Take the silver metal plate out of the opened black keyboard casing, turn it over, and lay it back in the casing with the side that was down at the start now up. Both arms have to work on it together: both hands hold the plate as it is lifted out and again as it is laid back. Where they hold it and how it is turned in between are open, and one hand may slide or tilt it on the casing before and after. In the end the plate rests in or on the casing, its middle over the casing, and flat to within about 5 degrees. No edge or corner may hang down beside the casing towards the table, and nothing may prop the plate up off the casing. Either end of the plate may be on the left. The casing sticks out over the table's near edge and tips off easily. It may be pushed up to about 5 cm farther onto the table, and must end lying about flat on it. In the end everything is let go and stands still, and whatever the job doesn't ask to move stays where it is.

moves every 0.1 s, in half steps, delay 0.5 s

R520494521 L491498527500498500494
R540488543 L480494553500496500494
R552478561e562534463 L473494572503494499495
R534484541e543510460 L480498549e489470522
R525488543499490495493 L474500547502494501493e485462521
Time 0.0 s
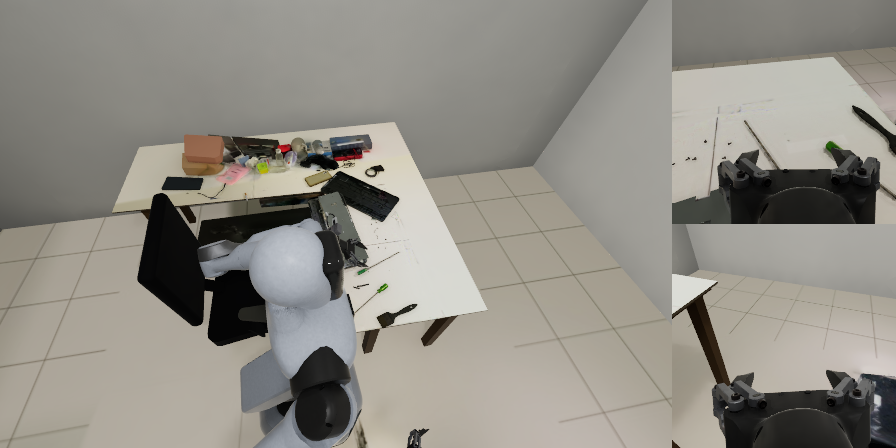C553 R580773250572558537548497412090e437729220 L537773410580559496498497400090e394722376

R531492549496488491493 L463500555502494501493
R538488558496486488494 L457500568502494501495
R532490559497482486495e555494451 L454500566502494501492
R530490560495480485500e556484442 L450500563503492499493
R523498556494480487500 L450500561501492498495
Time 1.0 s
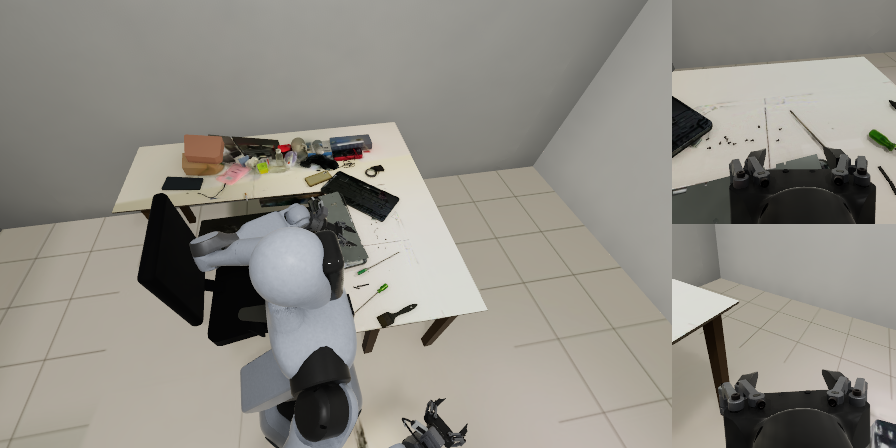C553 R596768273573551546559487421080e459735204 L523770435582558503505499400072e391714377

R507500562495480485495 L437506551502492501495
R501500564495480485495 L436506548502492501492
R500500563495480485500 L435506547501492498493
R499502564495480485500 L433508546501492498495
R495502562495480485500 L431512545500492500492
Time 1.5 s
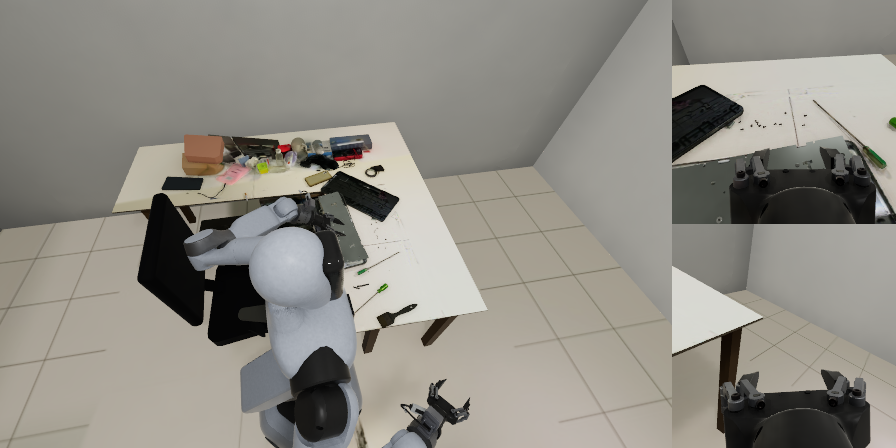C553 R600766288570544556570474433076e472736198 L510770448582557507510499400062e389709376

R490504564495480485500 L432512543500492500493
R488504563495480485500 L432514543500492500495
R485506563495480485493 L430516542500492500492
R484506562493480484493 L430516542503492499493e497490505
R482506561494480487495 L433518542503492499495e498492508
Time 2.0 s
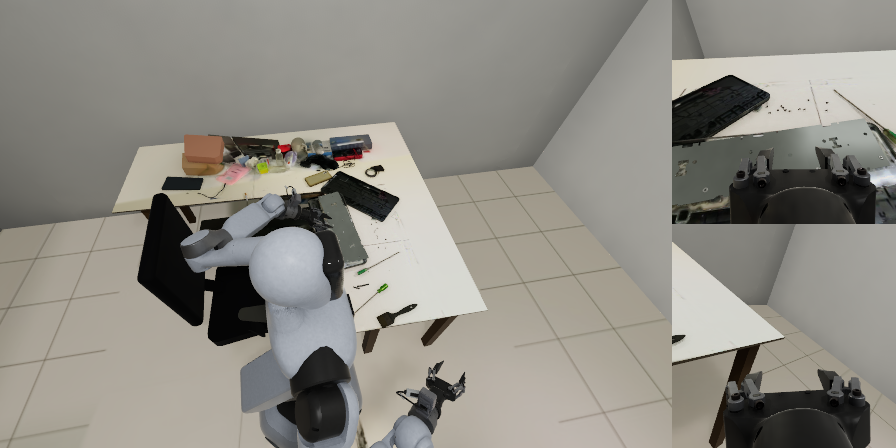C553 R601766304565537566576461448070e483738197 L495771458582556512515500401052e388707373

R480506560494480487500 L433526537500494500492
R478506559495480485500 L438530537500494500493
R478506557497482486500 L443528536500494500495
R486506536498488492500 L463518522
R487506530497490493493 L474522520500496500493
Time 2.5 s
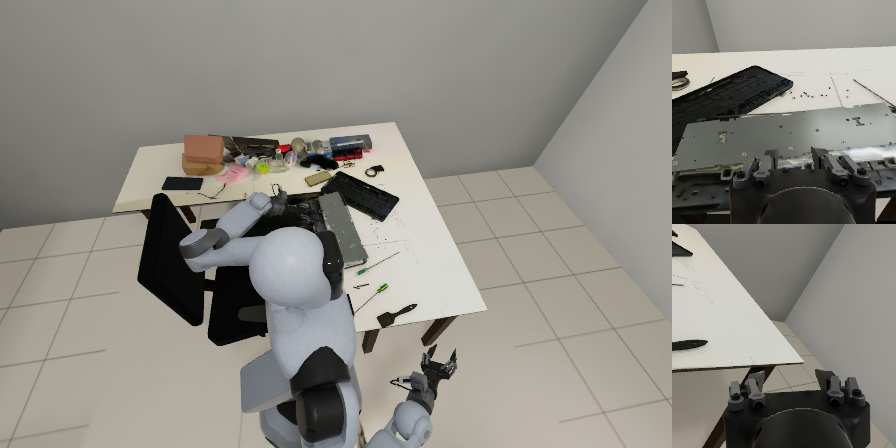C553 R597767320557532575577448464064e492741198 L479774469582555518520502402041e388706374

R488504528497490493493 L481524519500496500494
R487502530499492495495 L483526517498496499495
R489504522499494495500 L485520514
R491504518499494495500 L487518511
R495502513498494496500 L489514510
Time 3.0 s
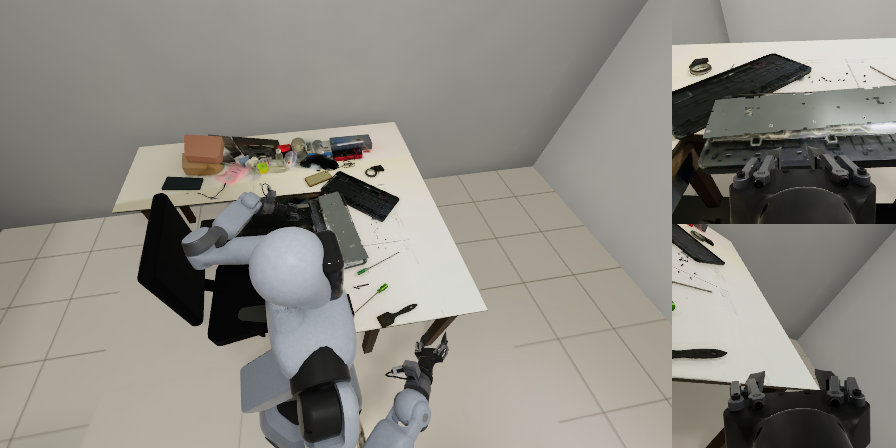C553 R593768332549530582575438477063e498745201 L467780476581555521524502403033e388708376

R495502513 L493512508500498500500
R496502511499496497500 L493512508
R496502511 L492512505
R497502510499496497500 L491512507
R494502510 L495510504
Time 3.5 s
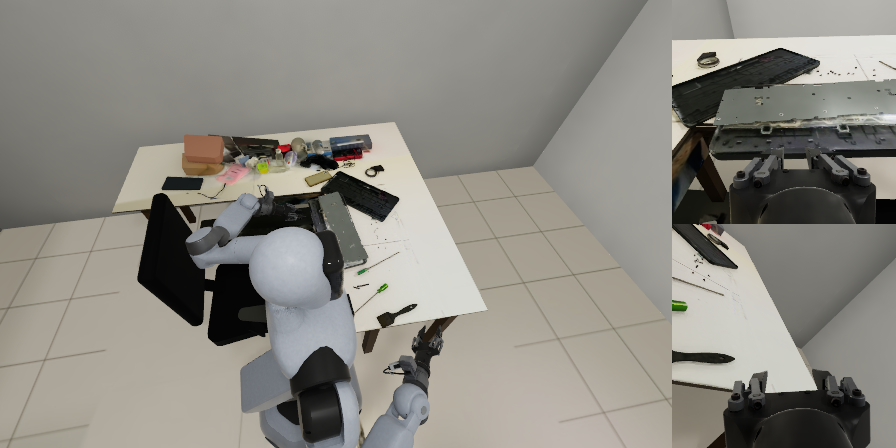C553 R590768338546529584573434483057e501746203 L463784480581554523526502403027e390710379

R497502505 L498506503
hold
hold
hold
hold
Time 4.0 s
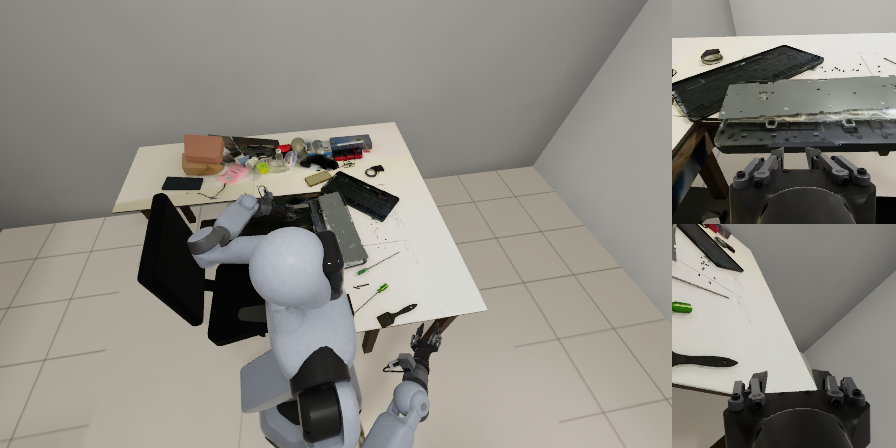C553 R589769340544529585572432486057e502747204 L461786481581554524527502404027e390711380

R485506521498492492500 L502516504
R469510544495484485500 L504528509
R460514555493480484495 L506534513501500498500
R460512555493478484495 L507534516
R458512554495478485495 L511534516
R456512553496480484500 L516532516
R455516552496480484500 L524522514503500499500
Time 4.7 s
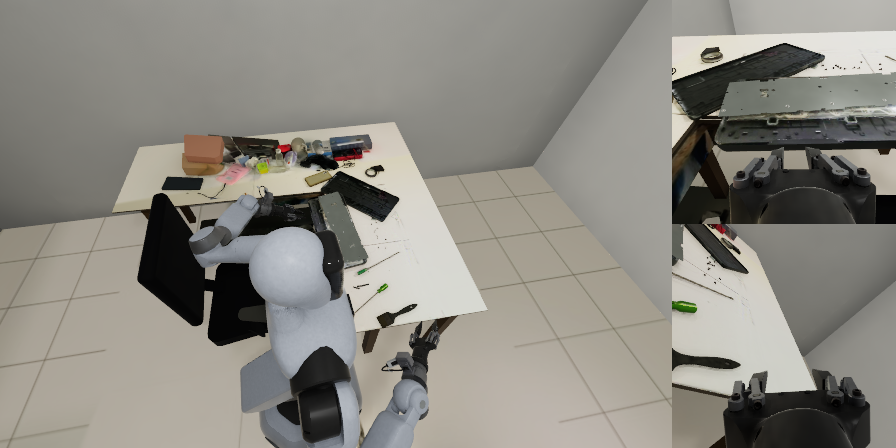C553 R587769343541528587570429490057e503748205 L461789482581554523527502404027e391713381

R453516551495480485500 L528514515
R454514549495480485495 L531506511
R450514549495480485495 L532502510
R451516547493480484494 L531500507
R449516546493480484500 L535496507
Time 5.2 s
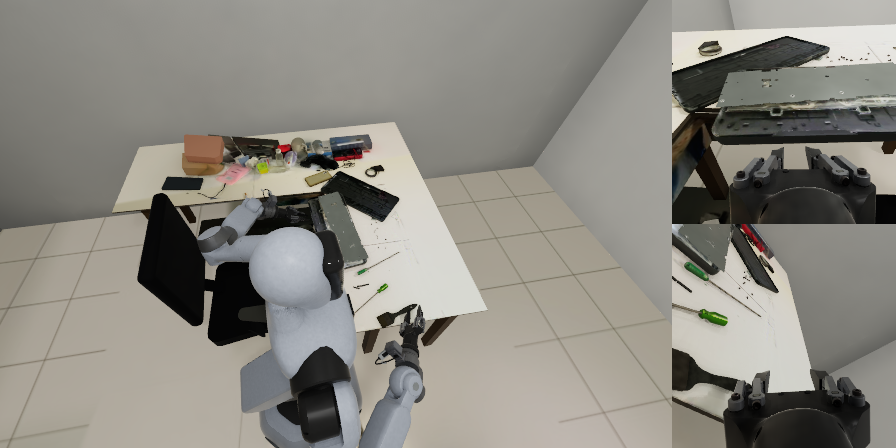C553 R576773357529528592558419506051e509752210 L465797486581554524526502404027e394718386

R449514546495480485495 L537494508
R447516545495478485500 L535494507
R448518544495478485500 L516488500
R449520542493480484500e510516534 L498482496
R449518539495482485500e506516534 L499460509497500501500
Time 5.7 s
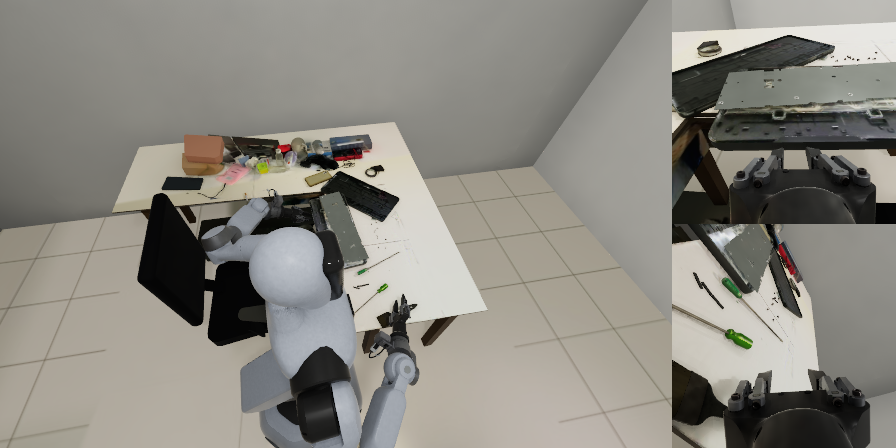C553 R564776369517530594544412520045e514756217 L471798489581554524527503404027e396720388

R451514536496482488500 L508444526496496502500
R464512525496486491500 L517446526
R467512524496488491493 L528460535499498502500
R461516526496486488493 L533470550493496503500
R461512526496486491495 L535470551496496502500
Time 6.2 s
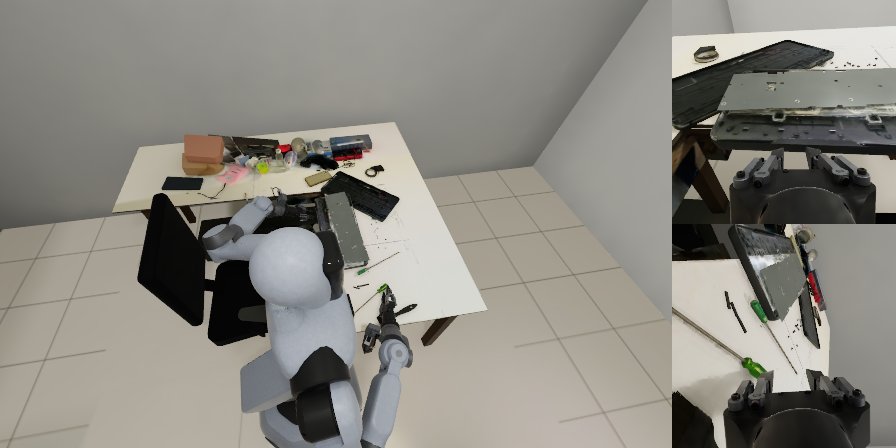C553 R551781380504533594526409531042e518759225 L475796489581554524527503404027e397720390

R462512524496486491500 L534480553496494502500
R458516524496486488500 L534488556492492505500
R462514521496488491500 L536488552495494504500
R459514522496486491495 L535492551496496502500
R460516520497486489495 L531500553493494503500
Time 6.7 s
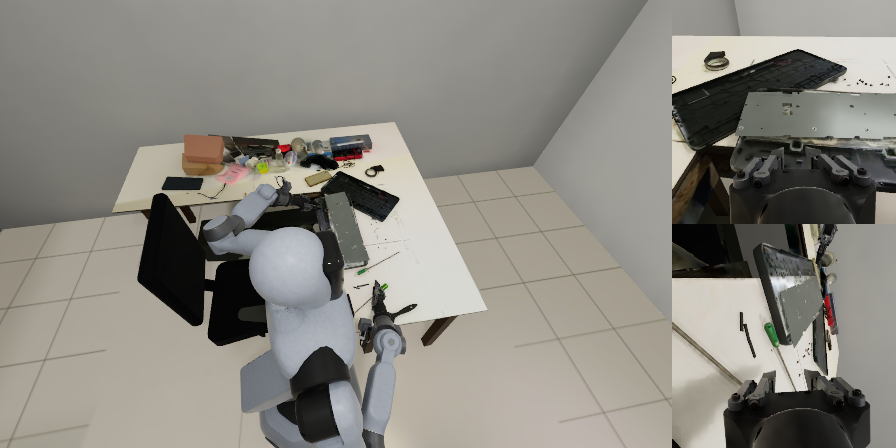C553 R541784387495537593513408537036e521761231 L481786498579556524529500404027e397716397

R461514519496488491500 L532500552493494503500
R478510510499492495500 L519500530
R482506510499492495500 L511504525
R481510508498494496500 L511508525499498502500
R479506508498494496500 L515506525
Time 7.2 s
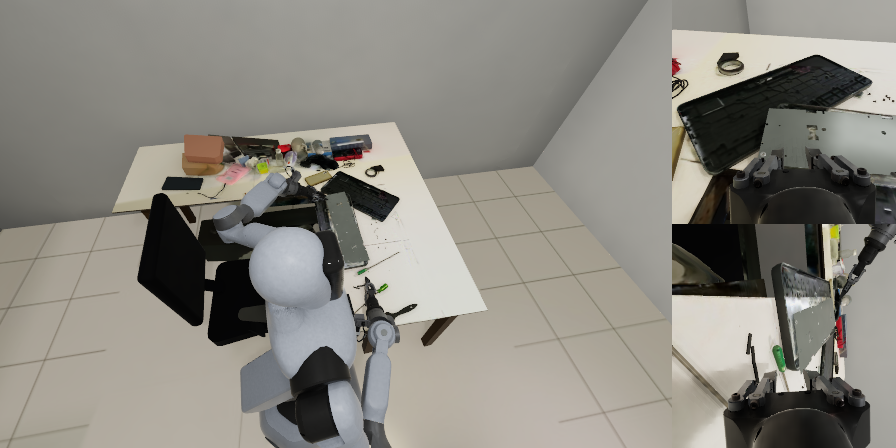C553 R532787393488541591499409541033e524762236 L489783511576560525534496406027e403715409

R483508506498494496500 L511506521497498501500
R487506506499496497500 L506506517
R491506504499496497500 L506504513
R491504504 L505502510
R492502505499498497500 L505502510
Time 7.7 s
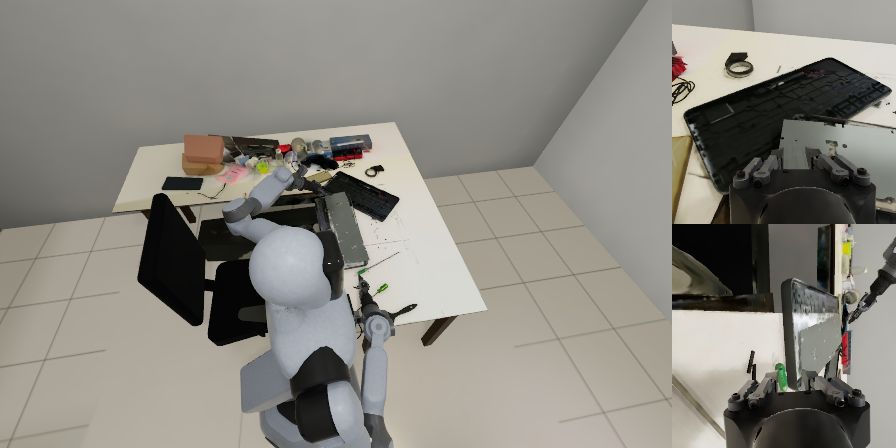C553 R526790396484543589492410542031e525763240 L494783519575562525535495407027e409715417

R491502504499496497500 L505502510499498502500
R491504504 L505502510
R496502502 L505502508
hold
hold
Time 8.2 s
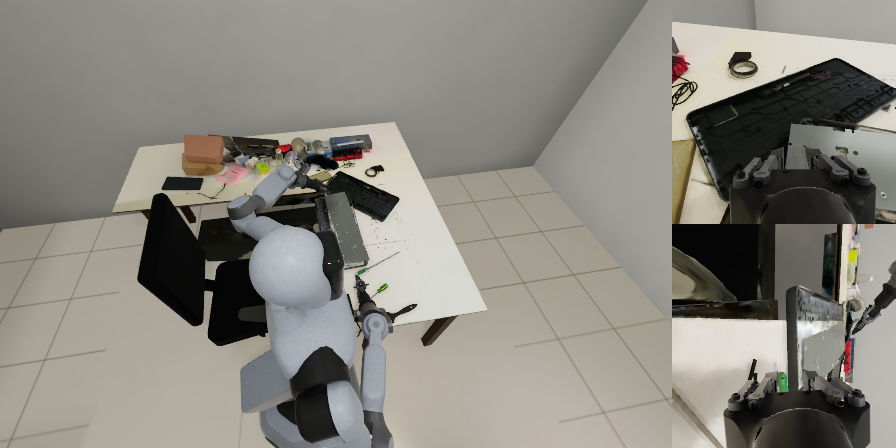C553 R523791397483544588488410543031e526763242 L496784523574562525536494407027e412715420

hold
hold
L515514502498498499500
L530528504
L535528504
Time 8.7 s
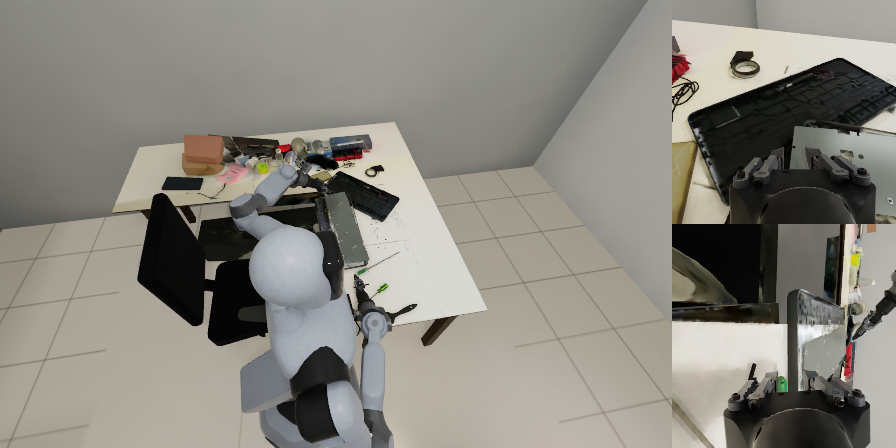C553 R522791398482545588486411543031e526763243 L497785524574563525537494407027e414715422

L529524506
L519518504
L510518499
L505512496
L499512490
L500512481
L501512471
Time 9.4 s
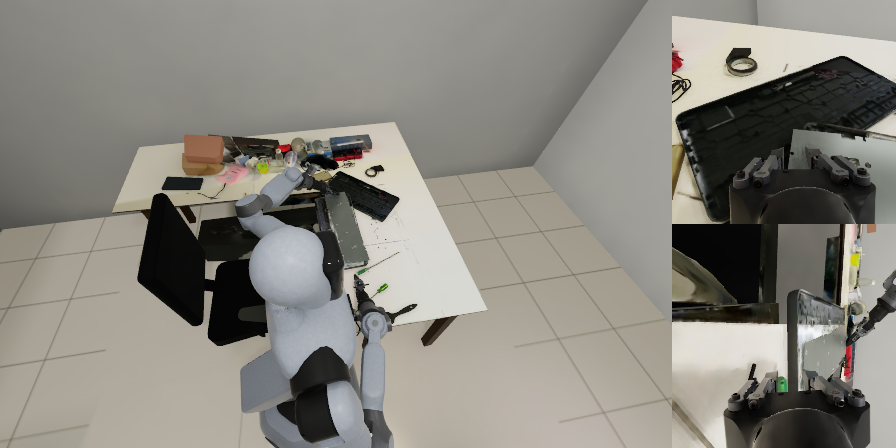C553 R522791398482545587486411543031e526763243 L504790525574563525538493408027e418717424

L502512466
L500512465
L500512465
L500512465
L500512465
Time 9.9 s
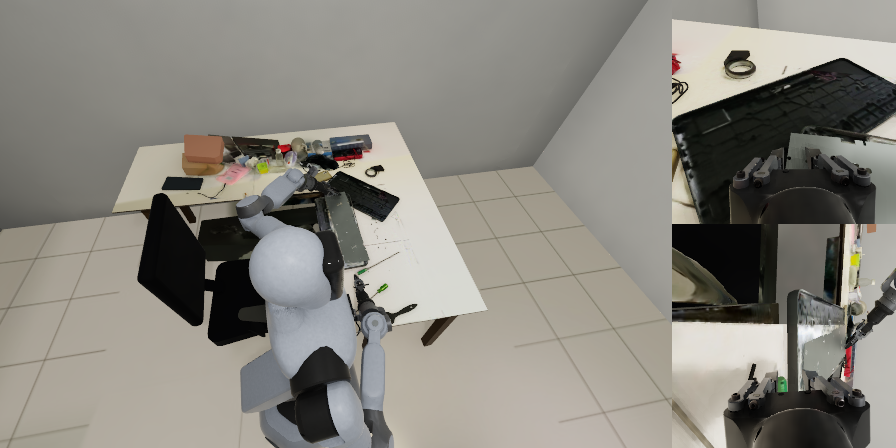C553 R522791398482545587486411543031e526763243 L506791525574562526538494408027e418718424

L500512465
L500512465
L500512465
L502512466
L502512466
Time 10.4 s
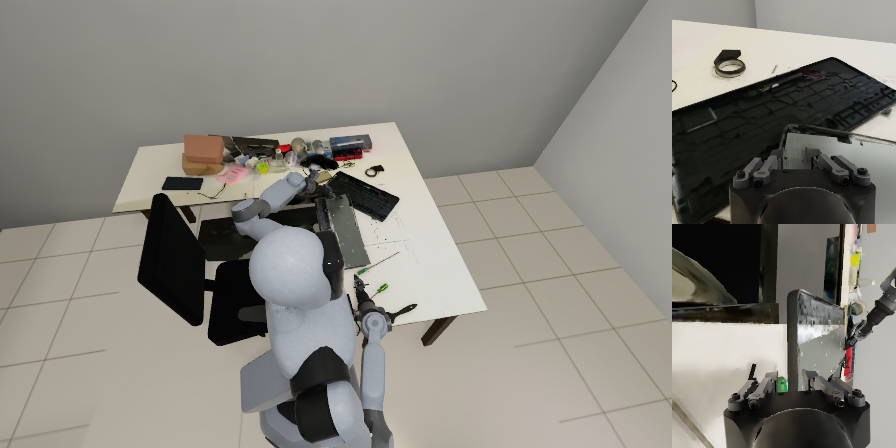C553 R522791398482545587486411543031e526763243 L507791519574561526538494408027e414719419

L498504476
L493498484
L468472488
L445448486
L459460494
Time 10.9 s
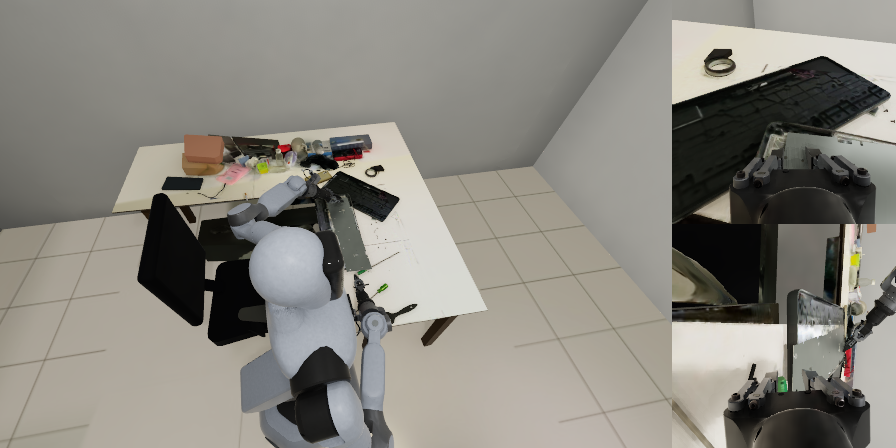C553 R522791398482545587486411543031e526763243 L509791512574561526538494408027e411720415

L486484496
L500496496
hold
hold
hold
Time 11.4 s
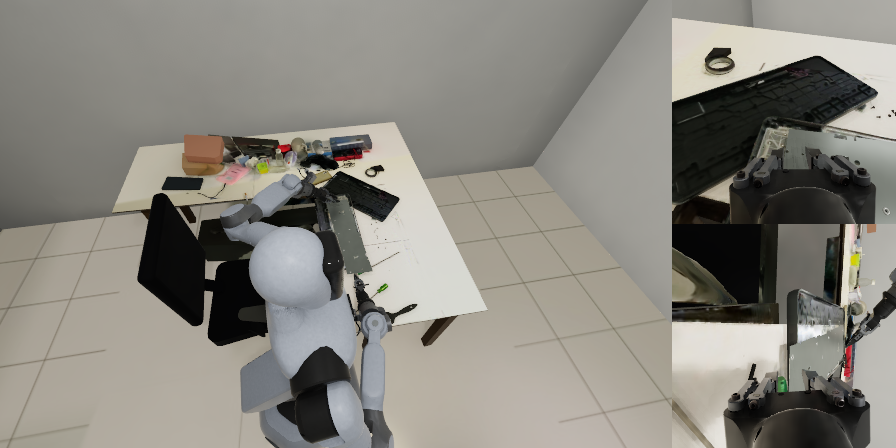C553 R522791398482545587486411543031e526763243 L503786509573563525538493408027e407717412

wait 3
R492506514 L484488488511500504500
R486510527 L467478478525500508500
R484512535 L462472466532500512500
R487514534 L470470461532500512500
R488514535 L478468454533502511500
R490512536 L479472453532502512500
R494510529e518498525 L482474448532502512500
